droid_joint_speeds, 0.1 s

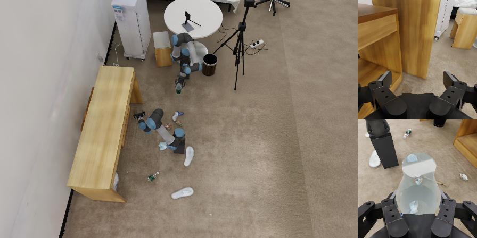R joints -248 -103 -101 -206 -60 -150, 52 -28 504, 26 70 -67, 94 -34 1, 60. L joints 154 -57 127 -219 -128 17, 516 333 457, 35 -85 -40, -92 -40 5, 85. Camera -81 1750 3136, 3 -45 -89, -100 -7 0

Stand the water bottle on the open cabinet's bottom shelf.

[0.00, 0.00, 0.00, 0.00, 0.00, 0.00, 0.77, -0.49, 0.01, -0.05, 0.09, -0.16, 0.12, 0.00]
